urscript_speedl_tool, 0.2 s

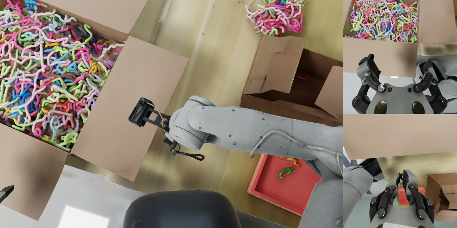R -2 1007 183, -22 97 11, 48 1 88, 7. L -452 929 51, 27 60 75, 94 -2 -33, 121. Camera 1259, 0 98 22, 100 0 0

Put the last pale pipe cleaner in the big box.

speedl(in_tool([0.121, -0.003, -0.044, 0.02, 0.02, 0.00]), a=5) # right
rq_move(255) # right
speedl(in_tool([0.000, 0.000, 0.000, 0.00, 0.00, 0.00]), a=5) # left
rq_move(0) # left
